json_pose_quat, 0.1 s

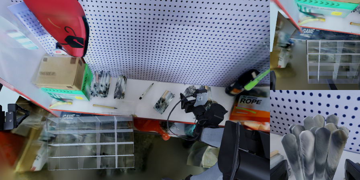R 417 -325 78, 96 15 -24, 16 -99 2, 72. L 266 358 297, 45 -1 -89, 0 -100 1, 98. Camera 108 -30 706, 48 -2 -88, -5 -100 0
{"right": {"position": [0.417, -0.325, 0.078], "rotation": [0.043, -0.786, -0.070, -0.613], "gripper": 0.072}, "left": {"position": [0.266, 0.358, 0.297], "rotation": [0.006, 0.973, 0.003, 0.229], "gripper": 0.098}}

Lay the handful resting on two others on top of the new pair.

{"right": {"position": [0.417, -0.325, 0.070], "rotation": [0.046, -0.791, -0.056, -0.607]}, "left": {"rotation": [0.006, 0.973, 0.003, 0.230]}}
